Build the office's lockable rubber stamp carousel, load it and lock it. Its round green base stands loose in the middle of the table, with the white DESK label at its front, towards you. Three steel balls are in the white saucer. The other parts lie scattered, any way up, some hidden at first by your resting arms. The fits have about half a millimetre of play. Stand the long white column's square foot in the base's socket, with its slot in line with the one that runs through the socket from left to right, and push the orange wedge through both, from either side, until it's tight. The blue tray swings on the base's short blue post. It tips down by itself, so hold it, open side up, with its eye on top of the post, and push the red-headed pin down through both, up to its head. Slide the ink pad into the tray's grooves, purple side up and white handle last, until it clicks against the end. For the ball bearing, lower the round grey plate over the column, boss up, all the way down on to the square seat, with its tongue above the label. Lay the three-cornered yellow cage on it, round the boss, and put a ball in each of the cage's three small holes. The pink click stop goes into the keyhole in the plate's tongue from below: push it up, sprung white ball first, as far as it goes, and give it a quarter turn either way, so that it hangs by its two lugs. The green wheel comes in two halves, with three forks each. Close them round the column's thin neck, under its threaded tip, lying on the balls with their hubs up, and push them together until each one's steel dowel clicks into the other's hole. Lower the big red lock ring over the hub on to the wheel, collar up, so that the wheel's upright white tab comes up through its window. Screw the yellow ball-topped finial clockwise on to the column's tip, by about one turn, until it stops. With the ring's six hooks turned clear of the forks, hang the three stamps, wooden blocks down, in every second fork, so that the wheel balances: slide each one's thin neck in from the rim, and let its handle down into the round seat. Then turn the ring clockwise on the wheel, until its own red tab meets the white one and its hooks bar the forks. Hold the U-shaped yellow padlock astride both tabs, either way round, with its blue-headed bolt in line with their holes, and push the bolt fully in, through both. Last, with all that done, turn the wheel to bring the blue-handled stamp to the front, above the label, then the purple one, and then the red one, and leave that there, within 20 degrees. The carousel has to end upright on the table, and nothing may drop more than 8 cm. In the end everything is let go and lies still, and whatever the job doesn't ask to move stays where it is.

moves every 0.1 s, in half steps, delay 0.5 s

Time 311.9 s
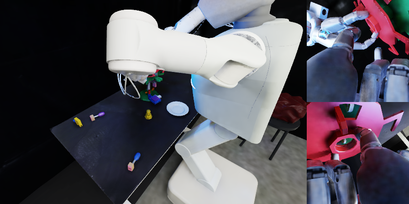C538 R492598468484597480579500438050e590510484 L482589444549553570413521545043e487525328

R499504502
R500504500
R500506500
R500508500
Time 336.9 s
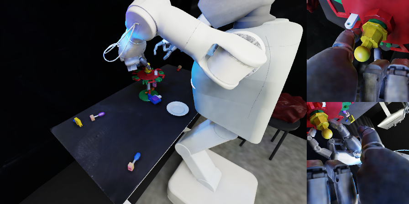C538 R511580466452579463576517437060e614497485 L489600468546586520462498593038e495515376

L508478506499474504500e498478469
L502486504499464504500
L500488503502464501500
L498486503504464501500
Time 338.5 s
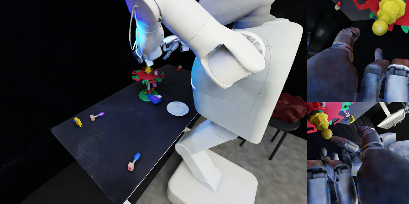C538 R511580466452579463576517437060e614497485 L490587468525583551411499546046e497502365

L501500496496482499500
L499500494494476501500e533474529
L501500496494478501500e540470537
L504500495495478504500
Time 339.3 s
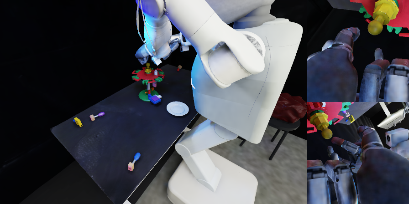C538 R511580466452579463576517437060e614497485 L489587465511584553402502517046e503498370

hold
hold
hold
hold
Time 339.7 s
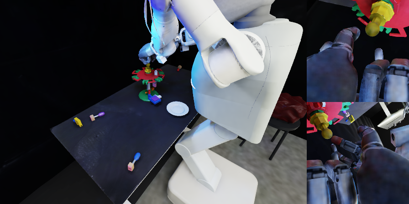C538 R511580466452579463576517437060e614497485 L490587464501587549400500501046e509495376

hold
L502502501502496501500
L502506501502492501500
L503508500500490500500
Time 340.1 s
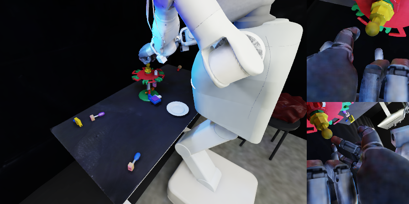C538 R511580466452579463576517437060e614497485 L490587464500587549400500501046e511493377

L503506502500488500500e530492527
L503506502502490501500e536492529
L502506504500490503500
L502506501502492501500
L502506501502494501500
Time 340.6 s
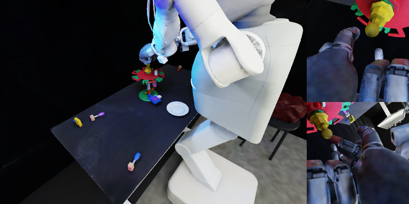C538 R511580466452579463576517437060e614497485 L490588464498587550400499497046e512494379

L502506501500492500500e521498518
L502506501500492500500e526498522
L500506503502494501500
L500506503502492501500
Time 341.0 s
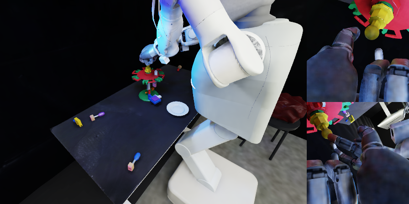C538 R511580466452579463576517437060e614497485 L490589465494587550401499490046e517493383

L500506503502492501500
L500506503
L500508503e517500515
L500508503e517500515
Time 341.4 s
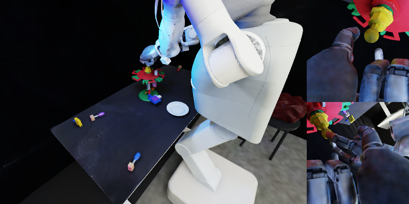C538 R511580466452579463576517437060e614497485 L491590465492586550401499485046e519493386

L500506503499498502500
L499506502
Re500498500 Le491506498
L500504500
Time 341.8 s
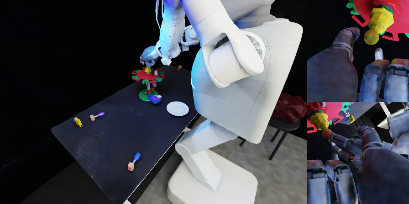C538 R511580466452579463576517437061e614497485 L491592466490586550402499481046e520494388

L499504502
L499506504
Re500500500 L500504503e499504504
L499504502
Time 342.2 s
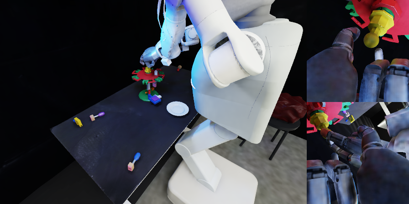C538 R511580466452579463576517437061e614497485 L491593466489586549402499481046e522495390

L499504502
L499502502500498500460
L500500500500498500460
L501500498500500500478
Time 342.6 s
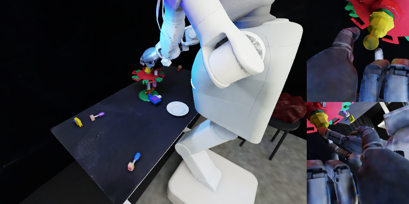C538 R511580466452579463576517437061e614497485 L491594467489586550402499481046e521496390

L501500498500500500482
L500500500500500500482
L500500500500500500482
hold
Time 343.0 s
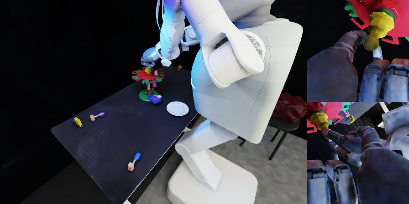C538 R511580466452579463576517437061e614497485 L490594467489586550402499480022e521497391

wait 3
L498500499502514501490
L498502499502530501490
L498502499498536499490
L498500499497534498490
L498500496498534499490
L498500496501536498490e460506463
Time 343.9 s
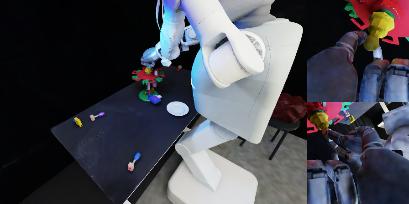C538 R511580466452579463576517437061e614497485 L490594467490586550402499483022e520496390

L498500499501536498490e456512462
L497502498498534499490
L497502498500534500490
L498500499501534498490
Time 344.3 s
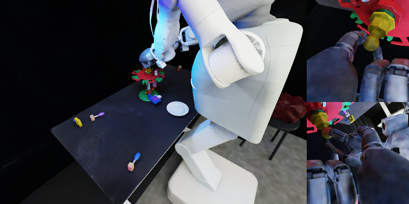C538 R511580466452579463576517437061e614497485 L490594467503586550400499508022e515496385

L498500499500536500490e472516477
L497502500500536500490e471518479
L496502499501534498490
L498500499500534500490
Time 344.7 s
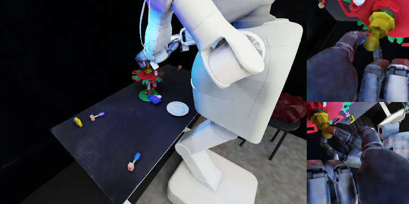C538 R511580466452579463576517437061e614497485 L490595467517586547406499535022e509497379

L498500499500536500490
L498502499500536500490
L498502499500536500490
L498502499498536499490
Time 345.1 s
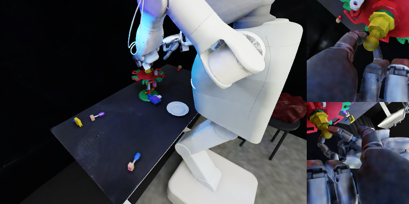C538 R511580466452579463576517437061e614497485 L490595467530586541419500559022e504500375

L498502499498534499490
L497502500500534500490e474540495
L497502500500520500490e477530491
L497502498
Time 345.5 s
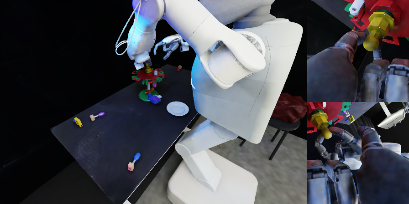C538 R511580466452579463576517437061e614497485 L489595467540586532438499578022e501504375

hold
hold
L498500499500500500514
L498500499500500500506
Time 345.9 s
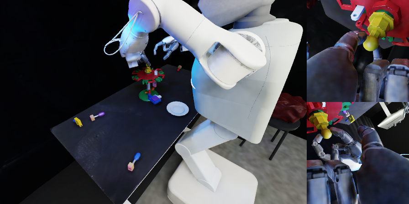C538 R511580466452579463576517437061e614497485 L489595467546586521459500591022e498510376

L500500500500500500505
hold
hold
hold
hold
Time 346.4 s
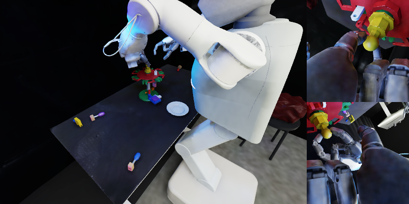C538 R511580466452579463576517437061e614497485 L489595467547586521460500591023e497510376

L500500500500494500514
L500500500500486500514
L500498500500474500507
L500498500500466500500e496486472
L500498500500462500500e496486472
L500498500503462500500
L502496501503462500500
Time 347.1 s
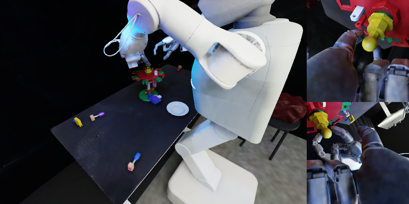C538 R511580466452579463576517437061e614497485 L489595467546586522457500590032e497510375

L500498500500462500500
L502498501500464500500
L502498501500464500500
L502498501500462500500
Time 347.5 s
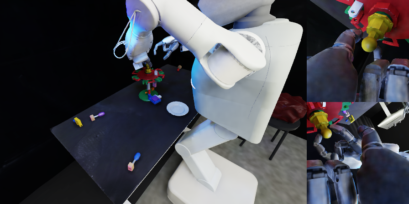C538 R511580466452579463576517437061e614497485 L489595467539586533435500576035e497507371

L502498501500462500500
L502500501500464500500
L504500501500464500500
L504500501498462499500
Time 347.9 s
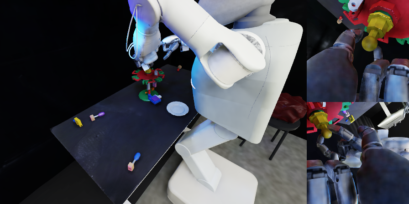C538 R511580466452579463576517437061e614497485 L489595467528586543416500555035e499503370

L502500501498462499500
L502500501500462500500e540486544
L503500502500464500500e549486548
L503500502499464502500
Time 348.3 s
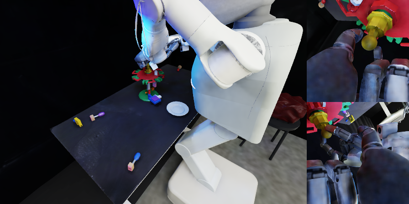C538 R511580466452579463576517437061e614497485 L489595467515586549404500529035e502501374

L504502501499464502500
L504502501500480500463
L502500501500496500463e516496512
L500500500500498500481e512494507
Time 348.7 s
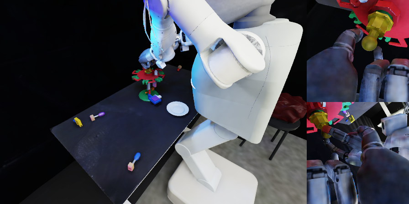C538 R511580466452579463576517437061e614497485 L490595467501586551400501500035e508500381

L500500500500500500481
L500500500500500500481
hold
hold
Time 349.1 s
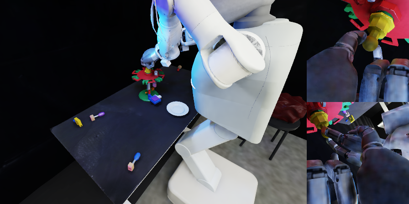C538 R511580466452579463576517437061e614497485 L490595467491586549402500481023e514500388

hold
hold
L500500500500516500490
L500500500500532500490
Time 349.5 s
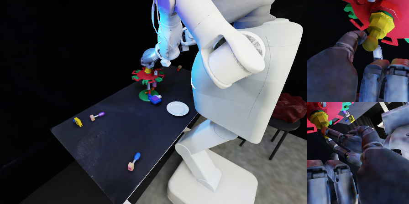C538 R511580466452579463576517437061e614497485 L490595467490587549402500481023e514499388

L497500498500534500490
L497500498500534500490e487492478
L498500499500536500490e485494477
L500500497500536500490
L498500499501536498490
L498500499501536498490
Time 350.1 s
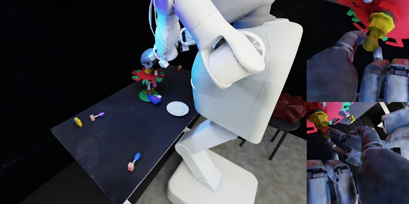C538 R511580466452579463576517437061e614497485 L490595467498587550400500496023e512498385

L498500499500534500490
L498502499500534500490
L498502499500536500490e474516478
L498500499500536500490e474518481
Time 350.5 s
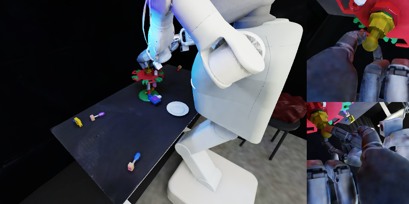C538 R511580466452579463576517437061e614497485 L490595467512586549403500523023e508498380

L498500499501534498490
L498502499500534500490
L498502499500536500490
L498502499500536500490
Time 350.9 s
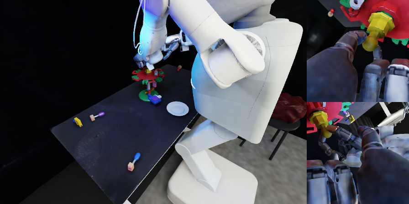C538 R511580466452579463576517437061e614497485 L490595467524586544412500548023e505499376

L498502499500536500490
L498502499500536500490
L498502499500536500490
L500502500500536500490
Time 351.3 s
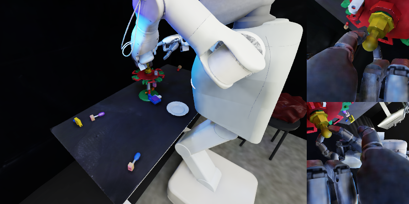C538 R511580466452579463576517437061e614497485 L489595467535586537428500570023e501503374

L500502500500520500490e482526494
Le486514485
hold
hold
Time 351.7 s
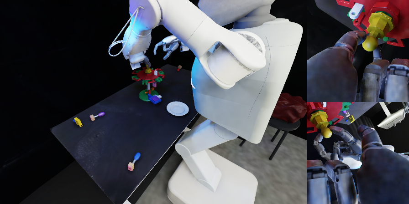C538 R511580466452579463576517437061e614497485 L489595467544586526450500587023e498507375

hold
hold
hold
L500500500500500500514
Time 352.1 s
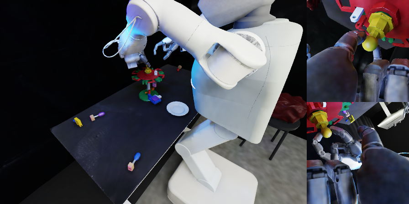C538 R511580466452579463576517437061e614497485 L489596467547586520461500592023e496512375

hold
hold
L500500500500500500492
L500500500500500500490
L500500500500500500495
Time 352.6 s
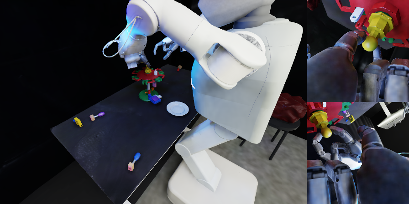C538 R511580466452579463576517437061e614497485 L489596467547586520461500592023e496512375

hold
hold
hold
L500500500500494500517
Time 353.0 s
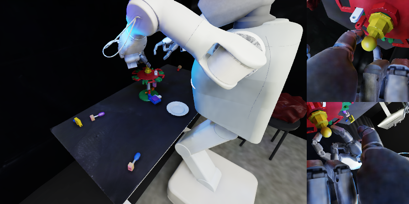C538 R511580466452579463576517437061e614497485 L489596467547586520461500592026e496512375

L500500500500490500517
L500498500500480500508
L500498500500468500500e492488470
L500498500500464500500e494488471
L498498499503466500500
L500496500502466501500
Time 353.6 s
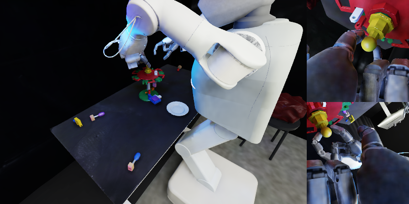C538 R511580466452579463576517437061e614497485 L489596467546586521459500591031e496511374

L500498500500466500500
L502498501500466500500
L502498501500466500500
L502498501500466500500
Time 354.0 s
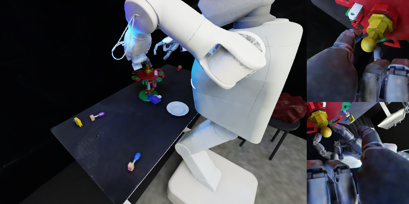C538 R511580466452579463576517437061e614497485 L489596467540586531439500579035e496508370

L502498501500464500500
L502498501500464500500
L503500500500466500500
L503500500500466500500
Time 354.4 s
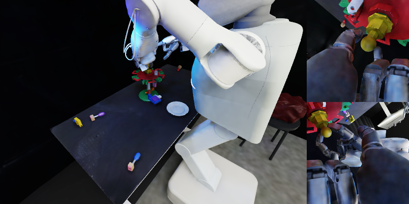C538 R511580466452579463576517437061e614497485 L489596466531586541421500561035e497505369

L502500501500466500500
L502500501500466500500
L504500501500466500500e536486542
L504500501500466500500e546484546
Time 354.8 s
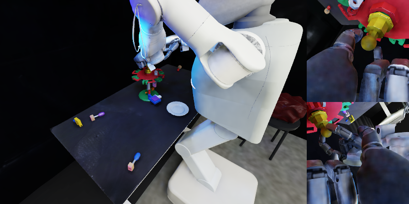C538 R511580466452579463576517437061e614497485 L490596466519586547407500537035e500503372

L502500501499466502500
L502500504499466502500
L505500504499466502500
L503500502500482500463e534492528
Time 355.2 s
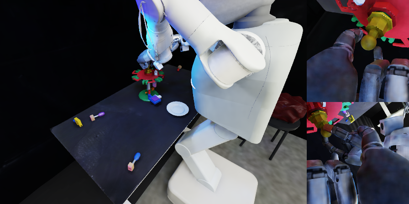C538 R511580466452579463576517437061e614497485 L490596466506586551401500512035e503502377

L502498501500496500463e519492511
L500498500500500500481
L500500500500500500481
L499500502500500500481
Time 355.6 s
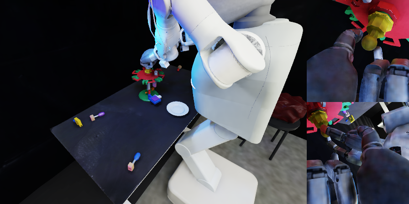C538 R511580466452579463576517437061e614497485 L490596467492586550401500485035e511500385

hold
hold
hold
hold
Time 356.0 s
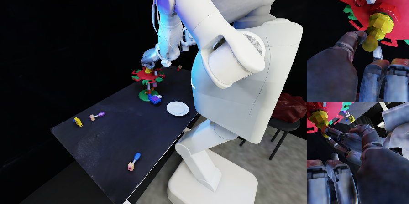C538 R511580466452579463576517437061e614497485 L491596467490587549402500480023e514499388

L500500500502516501490
L498500499502532501490
L497500498498534499490
L497500498498534496490e488490476
L498500499500534497490e486494475
L498500499501534498490
L498500499501536498490
L500500497500536500490
L498500499500534500490
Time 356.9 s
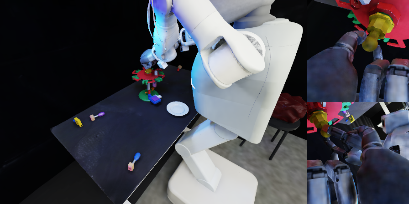C538 R511580466452579463576517437061e614497485 L490596467501587550400500503023e511499383

L498500499501534498490e473514475
L498500499501536498490e474516478
L497500500501534498490
L497500500500534500490
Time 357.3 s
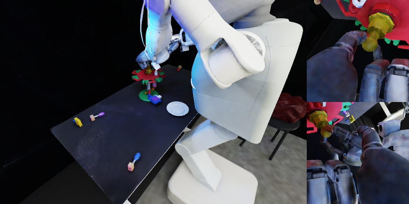C538 R511580466452579463576517437061e614497485 L490596467516586548404501529023e507499378

L498500499500536500490
L498500499500536500490
L498500499501534498490
L499500502501534498490
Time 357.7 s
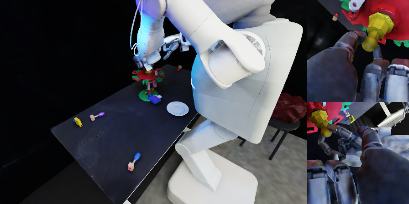C538 R511580466452579463576517437061e614497485 L490596467528586542416501554023e503501374

L499500502500536500490
L500500500502536501490
L500502500503534500490e478540499
L499502502501520498490e480528493
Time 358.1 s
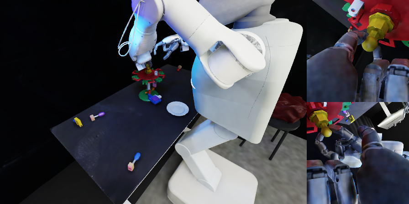C538 R511580466452579463576517437061e614497485 L490596467538586533433501574023e500504374

hold
hold
hold
hold
